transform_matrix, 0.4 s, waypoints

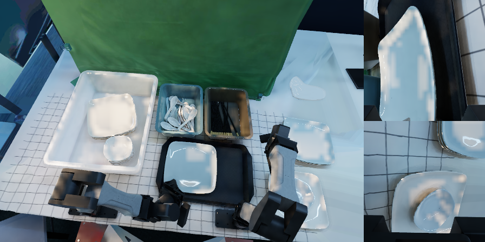R 160 -457 135, 2 -50 -87, 6 -87 50, 28. L 118 -13 33, 64 -51 -58, -61 12 -78, 37. Camera -112 -47 966, 51 2 -86, 7 -100 3
right matrix: 0.998 0.061 0.018 0.160 0.062 -0.866 -0.496 -0.457 -0.015 0.496 -0.868 0.135; gripper: 0.028
left matrix: -0.465 -0.612 0.640 0.118 -0.854 0.119 -0.507 -0.013 0.234 -0.782 -0.578 0.033; gripper: 0.037

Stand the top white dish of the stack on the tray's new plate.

right matrix: 0.998 0.062 0.017 0.160 0.062 -0.866 -0.496 -0.457 -0.016 0.496 -0.868 0.135
left matrix: -0.447 -0.648 0.616 0.095 -0.856 0.112 -0.504 0.010 0.258 -0.753 -0.605 0.074; gripper: 0.039
